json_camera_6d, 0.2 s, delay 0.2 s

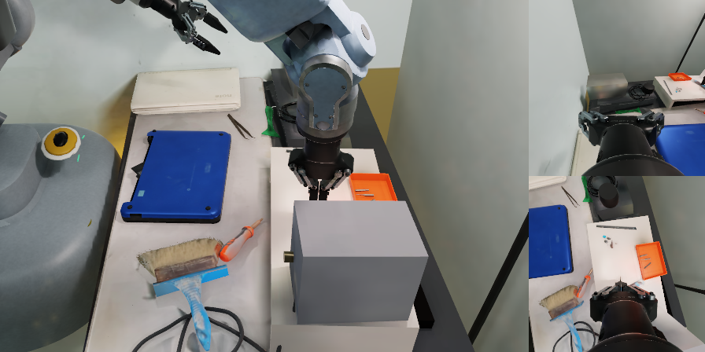R 85 47 814, 4 65 76, 99 10 -13, 3. L -87 -289 1111, 81 49 32, -9 64 -76, 103. Camera 656, 0 -77 -64
{"right": {"position": [0.085, 0.047, 0.814], "rotation": [0.164, -0.752, 0.638, 0.986, 0.102, -0.134], "gripper": 0.003}, "left": {"position": [-0.087, -0.289, 1.111], "rotation": [0.576, -0.593, -0.563, -0.089, 0.639, -0.764], "gripper": 0.103}}

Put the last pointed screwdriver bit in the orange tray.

{"right": {"position": [0.084, 0.043, 0.810], "rotation": [0.161, -0.751, 0.640, 0.986, 0.101, -0.130], "gripper": 0.000}, "left": {"position": [-0.087, -0.289, 1.111], "rotation": [0.576, -0.593, -0.563, -0.089, 0.639, -0.764], "gripper": 0.103}}
